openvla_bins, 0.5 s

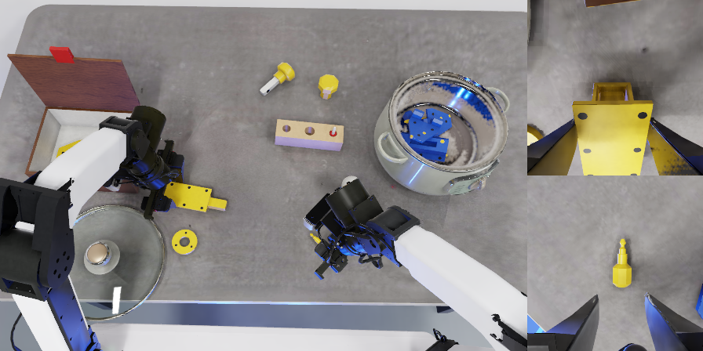R 135 134 838, -19 24 95, 69 -66 30, 35. L -184 39 919, 25 44 86, 19 -90 40, 52. Camera 882, 1 -41 -91

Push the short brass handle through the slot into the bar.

129 131 131 127 129 127 104 128 128 128 128 128 128 31
